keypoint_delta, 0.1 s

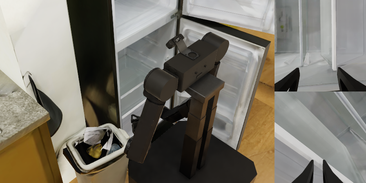R 66 1611 1612, -71 5 71, 48 -71 52, 13. L -23 1561 1411, -38 14 92, 10 99 -10, 54. Camera 2010, 0 69 73, 100 0 0

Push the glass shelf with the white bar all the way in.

R488502508497507496501501502 L500500500501504500500495501
